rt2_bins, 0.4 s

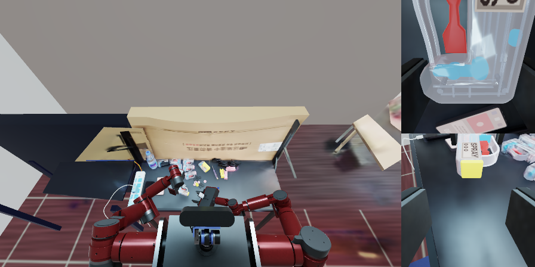R 326 61 104, 32 78 -53, 93 -38 0, 53. L 390 188 92, 0 0 -100, -94 34 1, 56. Camera -90 5 1241, 65 2 -76, 2 -100 -2

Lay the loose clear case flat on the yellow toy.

0 145 167 121 128 128 128 84 128 128 128 128 128 128 205
